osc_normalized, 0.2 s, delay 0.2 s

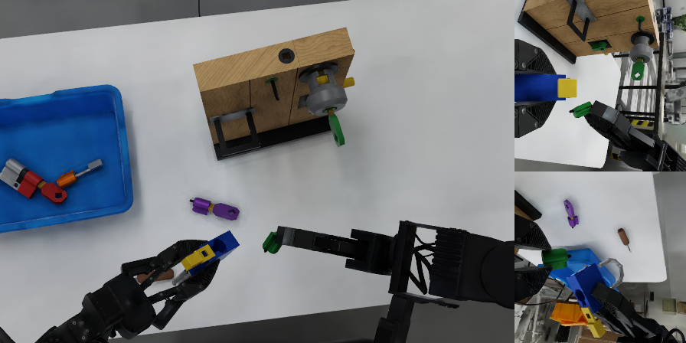R 341 -21 219, 33 80 -50, 5 51 86, 20. L 324 106 217, 44 -82 -36, -88 -47 -1, 28. Camera 233 38 1178, 22 -2 -98, -11 -99 0

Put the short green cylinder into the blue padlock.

[0.031, 0.081, 0.091, 0.024, -0.226, 0.049, 1.00, -0.035, -0.035, -0.011, -0.014, 0.221, -0.030, 1.00]
